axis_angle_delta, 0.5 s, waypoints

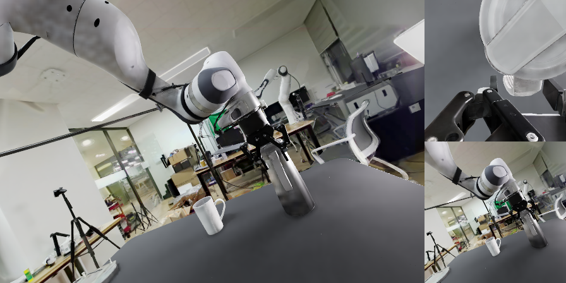R 606 -307 188, 13 -6 -99, 0 -100 5, 58. Camera 87 -345 328, 94 34 0, 31 -84 -44

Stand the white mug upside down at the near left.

position: -0.4 0.0 4.5; rotation: -0.91 -0.42 0.02 0.6; gripper: 5.7
